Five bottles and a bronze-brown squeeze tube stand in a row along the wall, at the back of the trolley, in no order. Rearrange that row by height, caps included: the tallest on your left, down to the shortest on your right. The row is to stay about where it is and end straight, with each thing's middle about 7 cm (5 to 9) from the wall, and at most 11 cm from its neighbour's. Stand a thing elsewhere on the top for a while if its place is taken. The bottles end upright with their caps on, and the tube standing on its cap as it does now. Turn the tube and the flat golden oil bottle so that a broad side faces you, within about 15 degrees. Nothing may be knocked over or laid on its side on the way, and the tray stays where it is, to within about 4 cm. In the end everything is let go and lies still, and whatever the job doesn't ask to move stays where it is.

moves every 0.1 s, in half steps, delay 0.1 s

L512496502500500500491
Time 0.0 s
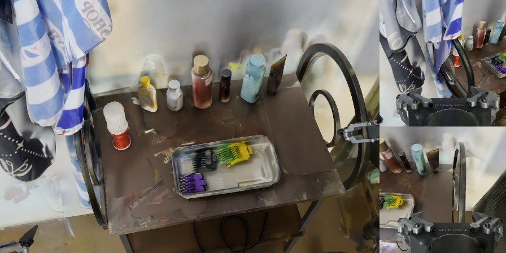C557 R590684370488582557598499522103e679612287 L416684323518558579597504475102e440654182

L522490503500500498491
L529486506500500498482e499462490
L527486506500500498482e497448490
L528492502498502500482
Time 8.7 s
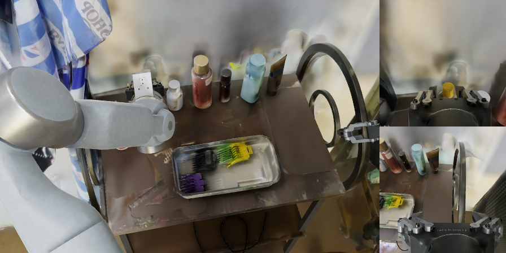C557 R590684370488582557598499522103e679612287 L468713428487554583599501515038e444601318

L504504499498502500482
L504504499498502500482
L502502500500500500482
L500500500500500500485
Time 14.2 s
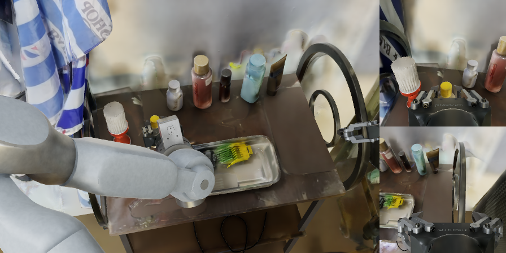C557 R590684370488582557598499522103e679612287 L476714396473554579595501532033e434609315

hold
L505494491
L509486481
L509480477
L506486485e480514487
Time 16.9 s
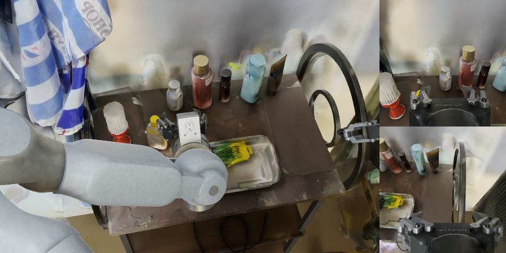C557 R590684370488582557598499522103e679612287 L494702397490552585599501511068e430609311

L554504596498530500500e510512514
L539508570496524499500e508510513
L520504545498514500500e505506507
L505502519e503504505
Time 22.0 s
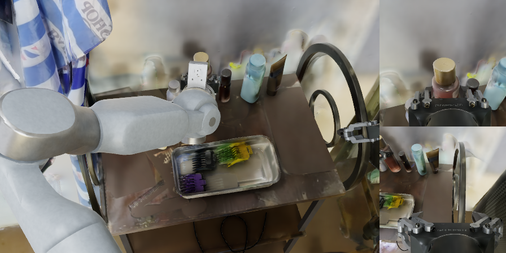C557 R590684370488582557598499522103e679612287 L508710431509555583599501489054e441617322

hold
hold
L495498489
L491498477500496500490
L490500470
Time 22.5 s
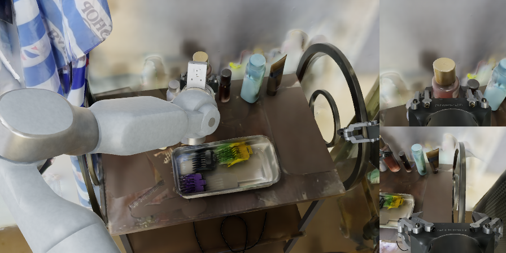C557 R590684370488582557598499522103e679612287 L507709430508554584599501490054e440617321

L494504467498496500490
L493502475
L491504477500496500490
L481504477500494500490
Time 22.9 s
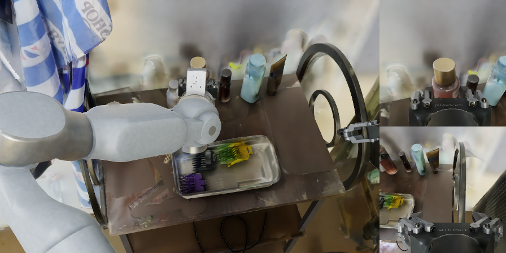C557 R590684370488582557598499522103e679612287 L505709425506554584600501493054e438616320

L477504477500494502490
L479502477500494502490
L481502477500494500490
L479504475498494500490
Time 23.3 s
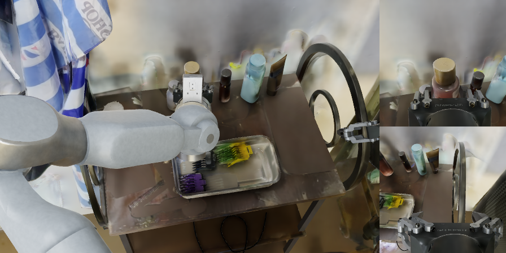C557 R590684370488582557598499522103e679612287 L501709421502554584600501498054e436615318

L477504475498494500490
L483502479
L480504483500494500490
L473502488500492502490
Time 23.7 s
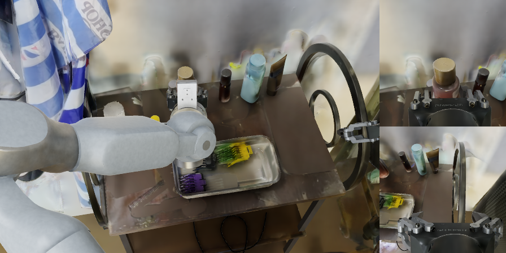C557 R590684370488582557598499522103e679612287 L497709417498554584600501502054e433615316

L471504488500492502490
L471504488500492500490
L472506486498492500490
L472504486498492500490
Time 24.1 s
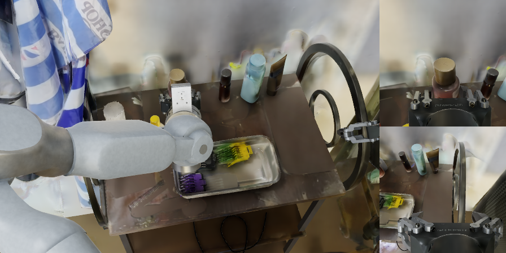C557 R590684370488582557598499522103e679612287 L492708416494554584600501507054e432615314

L471502488500492500490
L473504488500494500490
L475506495500494502490
L472504500500494502490
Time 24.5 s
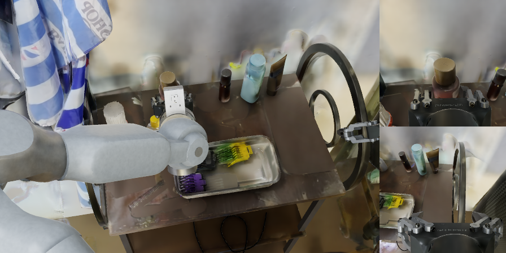C557 R590684370488582557598499522103e679612287 L486709413489554583599501513054e429615312

L469504504500492500490
L465504505500492500490
L467506506498492500490
L467506506498492502490
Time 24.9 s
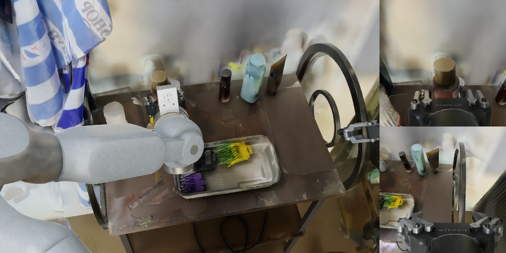C557 R590684370488582557598499522103e679612287 L480708414485554583598500518054e428615311

L471504506500494502490
L474506511500494500490
L476510517500494500490
L477510519500494500490
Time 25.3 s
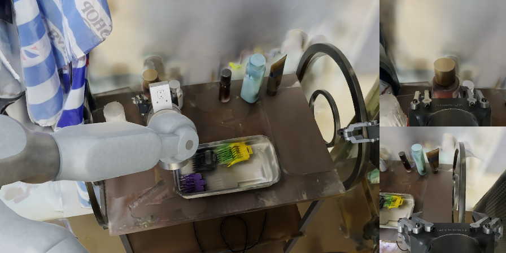C557 R590684370488582557598499522103e679612287 L475709416481554582597501522054e428615311

L481508522498494500490
L483508522
L485508520500496500490
L485512518
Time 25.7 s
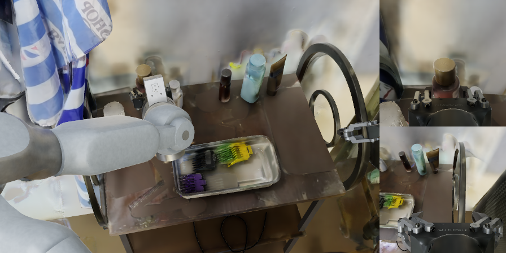C557 R590684370488582557598499522103e679612287 L470709420478554581597501526054e428616312

L491514523
L490514527
L491514521
L494514513
